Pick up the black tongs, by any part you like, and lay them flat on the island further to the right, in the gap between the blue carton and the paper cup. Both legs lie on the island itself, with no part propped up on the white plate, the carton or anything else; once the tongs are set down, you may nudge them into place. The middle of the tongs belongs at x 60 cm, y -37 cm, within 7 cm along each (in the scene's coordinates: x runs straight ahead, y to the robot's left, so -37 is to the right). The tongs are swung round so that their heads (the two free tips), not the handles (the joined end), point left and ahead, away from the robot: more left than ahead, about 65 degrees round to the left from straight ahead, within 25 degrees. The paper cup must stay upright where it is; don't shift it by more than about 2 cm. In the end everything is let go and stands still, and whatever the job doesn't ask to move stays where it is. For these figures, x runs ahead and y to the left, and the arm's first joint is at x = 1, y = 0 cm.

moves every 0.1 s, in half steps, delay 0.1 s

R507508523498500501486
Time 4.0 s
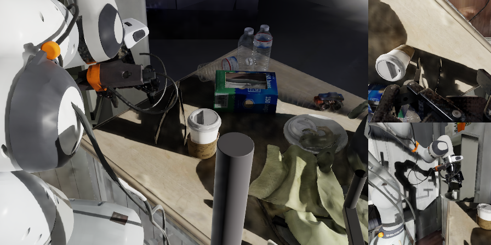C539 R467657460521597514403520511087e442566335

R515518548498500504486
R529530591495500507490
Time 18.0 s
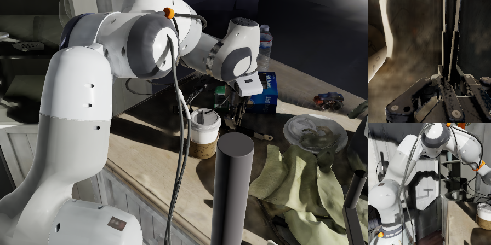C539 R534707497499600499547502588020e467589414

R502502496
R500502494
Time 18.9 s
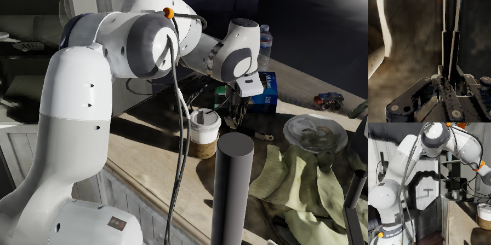C539 R535707497500600499547500588020e467589414

R498502494
R498502494
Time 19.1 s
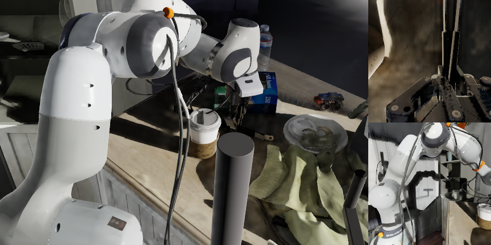C539 R535707497500600500547500588020e467589414

R498502494500500500540
R498502494500500500540
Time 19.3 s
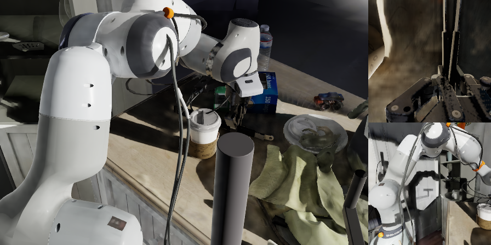C539 R535707497500600500547500588021e467589414

R498502494500500500540
R497502497501500502534
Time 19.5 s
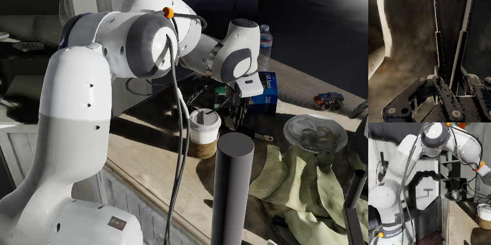C539 R535707497500600499548500588036e467589414

R496500498501500502525
R497498500501498502515
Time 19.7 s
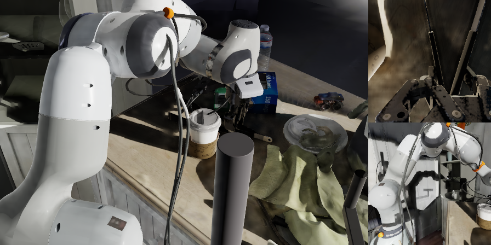C539 R535708496500600499548500588055e467589414

R498496501500498500506
R498496501
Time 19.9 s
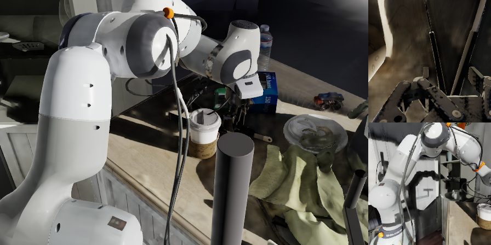C539 R535708496500600499548501588066e467589414

R498496501
R498496501
R498496501
R498496501
R498496501
R498496501
R500478500
R500458500
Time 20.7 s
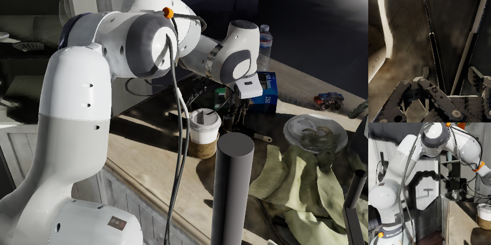C539 R534708496500600499548500588066e467589414

R500422500
R499392496
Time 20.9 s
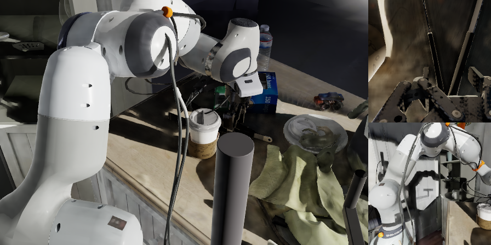C539 R535704497501600501548499588066e466587413

R498376491
R499370490
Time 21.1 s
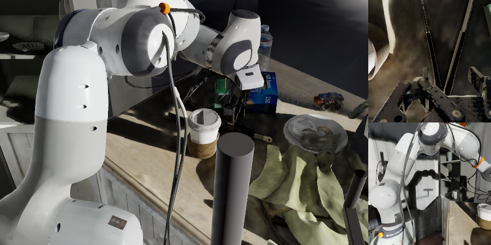C539 R534698498500600502547498588066e465585411

R499390490
R499412490494502500500
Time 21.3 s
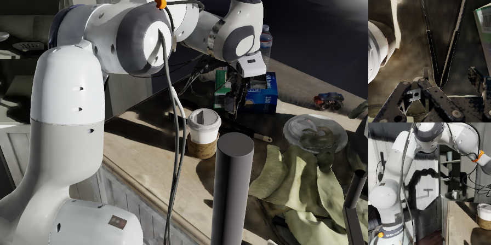C539 R534688498500600503547498588066e465582407

R501450492494502500500
R503478492492502499500
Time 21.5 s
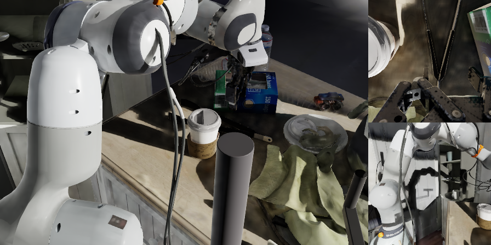C539 R534681497499600504547497588066e464580404

R505494490492502499500
R506500492490502498500
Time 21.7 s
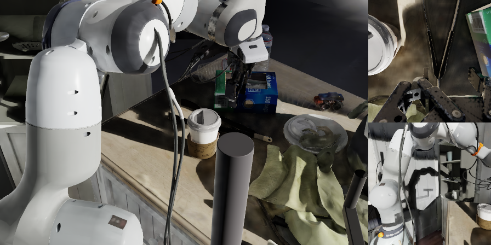C539 R534680497499600503547497588066e464579404

R508500493492502497500
R506500495492502497500
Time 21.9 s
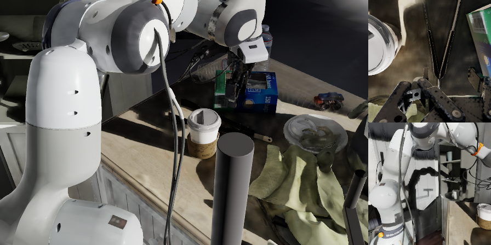C539 R534680497499600503547498588066e464579404

R506500495493502498500
R506500495493502498500
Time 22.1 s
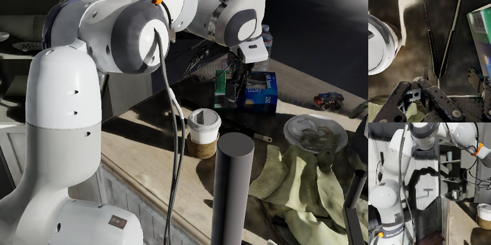C539 R534680497499600503547498588066e464579404

R508500493493502498500
R508500493493502498500
R508500493493502498500
R506500495493502498500
R506500495493502498500
R507500496493502498500
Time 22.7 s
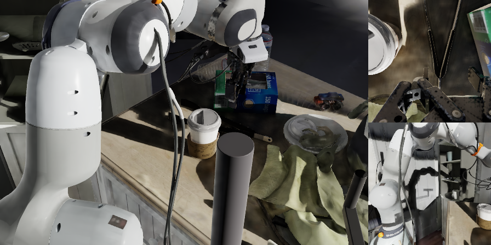C539 R534680497499600503547498588066e464579404

R506500498493502498500
R506500498494502500500
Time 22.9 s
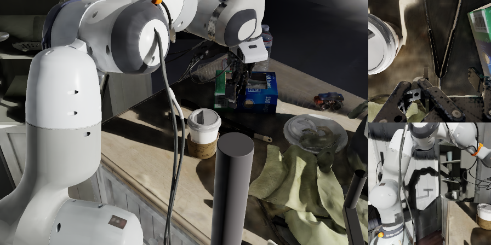C539 R534680497499600502547498588066e464579404

R506498498
R506498500
R506498500
R506498500
R506498500
R506498500
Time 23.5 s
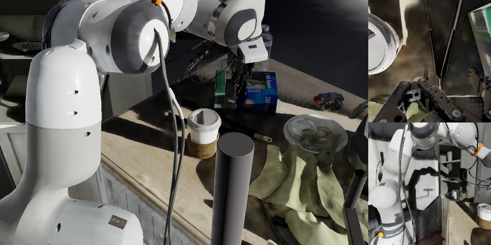C539 R533680496499600502547499588066e464579404

R508500501
R508502501
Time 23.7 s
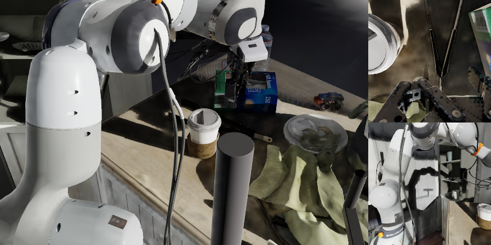C539 R533680496499600501547499588066e464579404

R507504502
R506504500
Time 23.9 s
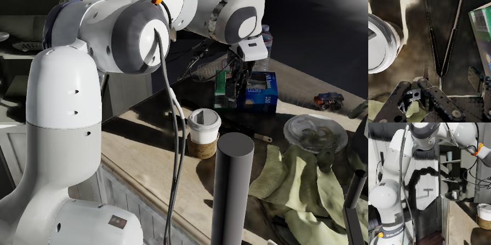C539 R534679496499600501547500588066e464580404

R506504500
R504502499
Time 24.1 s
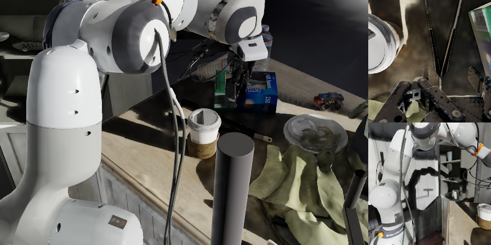C539 R534680496500600500548500588066e464580405

R504502499
R504502499
R504502499
R504502499
R504502499
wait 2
